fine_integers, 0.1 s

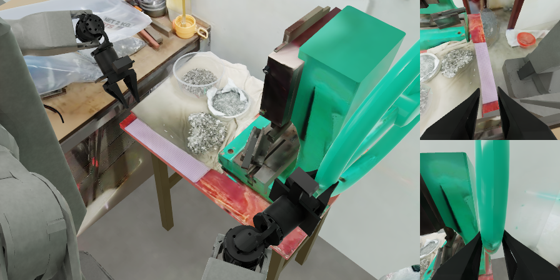R 467 -367 299, 100 -9 -1, -9 -99 -5, 34. L 445 182 106, -11 -76 -65, -99 14 1, 33. Camera -7 -512 1004, 45 41 -80, 69 -73 1
46673,-36690,29870,22053,-1610,21923,3419,44465,18167,10560,15682,-17969,7225,3322

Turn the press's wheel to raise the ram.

47692,-36870,26878,20986,-1555,22947,0,44481,18170,10552,15683,-17970,7225,3426
